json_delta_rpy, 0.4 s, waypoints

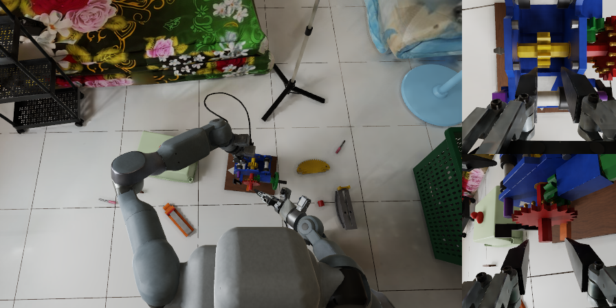R 340 -75 172, 58 60 -55, -6 -64 -77, 37. L 471 -24 209, -7 -39 -92, -99 13 2, 22. Camera 59 51 1515, 32 0 -95, 0 -100 0

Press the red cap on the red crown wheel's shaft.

{"right": {"position": {"x": 8.6, "y": 12.4, "z": 49.3}, "rotation": {"roll": -20.3, "pitch": -13.9, "yaw": 13.7}, "grip": 0.57}, "left": {"position": {"x": -0.1, "y": 0.0, "z": 0.0}}}
